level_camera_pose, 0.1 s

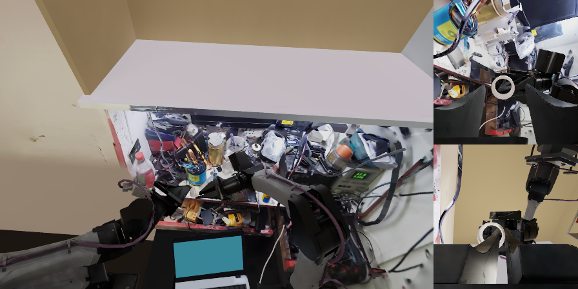R -42 648 346, -88 45 -17, 29 22 -93, 7. L -95 613 342, 39 19 90, 44 -90 -1, 57. Camera 823, 2 74 67, 100 -3 0
R490662336412545483529522407007 L476653335539519590544410499057

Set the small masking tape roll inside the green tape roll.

R490662336412545483529522407000 L480656337540518590544410499056
